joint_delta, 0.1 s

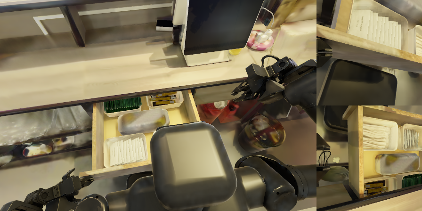R joints 44 -80 -59 -124 -31 31 85, 346 -339 119, 10 52 -85, 99 -5 9, 24. L joints 102 37 65 -138 13 -13 -53, 142 351 -69, 28 -54 -79, -96 -20 -20, 0. Camera 5 69 745, 49 -9 -87, -17 -98 0

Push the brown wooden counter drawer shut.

R500500500500500500500501 L488511495497509519516500
